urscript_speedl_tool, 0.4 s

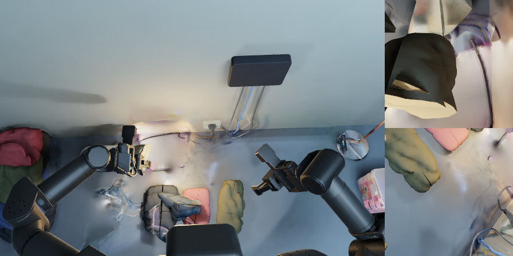R 256 1130 304, -31 92 21, 69 7 72, 107. L -213 1210 378, 9 98 18, 100 -9 -3, 73. Camera 1328, 0 91 41, 100 0 0

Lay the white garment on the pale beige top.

speedl(in_tool([0.024, -0.035, 0.023, 0.19, -0.25, -0.17]), a=5) # right
rq_move(0) # right
speedl(in_tool([0.014, -0.114, 0.000, 0.01, 0.07, -0.04]), a=5) # left
rq_move(177) # left
